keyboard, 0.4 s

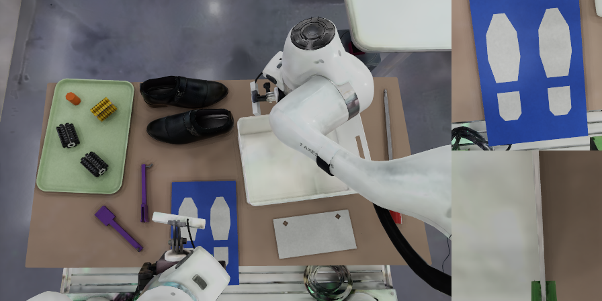R 200 714 276, 18 98 -2, -13 5 99, 4. L -73 593 -88, 0 98 18, 100 0 2, 82. Camera 847, 0 97 23, 100 0 0

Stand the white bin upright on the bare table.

R> a1 f1 s1 L> x4
